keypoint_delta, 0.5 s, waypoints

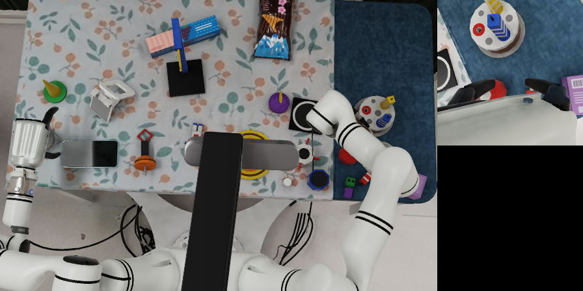R 418 1340 251, 5 88 47, 85 21 -49, 37, tips -3 73 130, -2 132 137, -12 91 82, -30 90 78, -49 95 76. L -412 1318 301, 43 80 42, 4 -48 88, 105, tips 14 36 132, 14 156 141, 22 87 83, 39 88 76, 57 95 71. Camera 1449, 0 98 20, 100 0 0

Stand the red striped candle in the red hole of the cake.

R488555460509519466492512454t500500500i500501500
